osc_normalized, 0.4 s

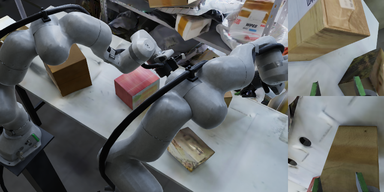R 664 -451 186, 0 54 -84, -78 -52 -34, 51. L 522 -244 162, -13 -82 -56, -58 -40 71, 51. Camera -303 -552 1260, 51 32 -79, 54 -84 0

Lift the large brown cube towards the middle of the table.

[0.012, -0.024, -0.089, 0.020, -0.031, 0.003, -0.16, 0.014, -0.038, 0.005, 0.000, 0.000, 0.000, -0.17]
